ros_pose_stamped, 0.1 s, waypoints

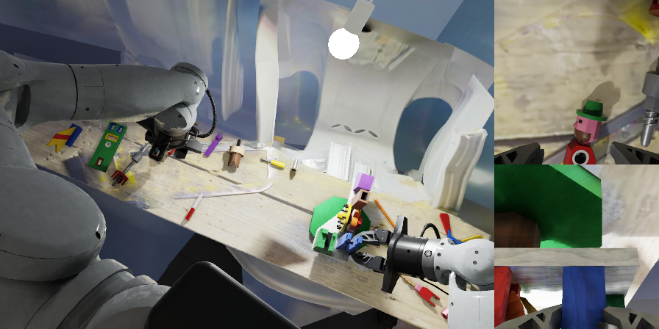R 312 -77 97, -20 68 -70, -96 -29 0, 22. L 254 382 69, -19 19 -96, -20 95 23, 35. Camera 78 26 972, 27 19 -94, 59 -81 0
right_pose: {position: {x: 0.3121, y: -0.0774, z: 0.0968}, orientation: {x: -0.741, y: 0.550, z: 0.309, w: 0.231}}
right_gripper: {position: 0.0219}
left_pose: {position: {x: 0.2537, y: 0.3821, z: 0.0689}, orientation: {x: 0.111, y: -0.985, z: -0.105, w: 0.083}}
left_gripper: {position: 0.0346}

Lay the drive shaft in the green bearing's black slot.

right_pose: {position: {x: 0.3121, y: -0.0775, z: 0.0966}, orientation: {x: -0.745, y: 0.546, z: 0.309, w: 0.228}}
right_gripper: {position: 0.0000}
left_pose: {position: {x: 0.2377, y: 0.4312, z: 0.0604}, orientation: {x: 0.025, y: -0.980, z: -0.187, w: 0.064}}
left_gripper: {position: 0.0359}
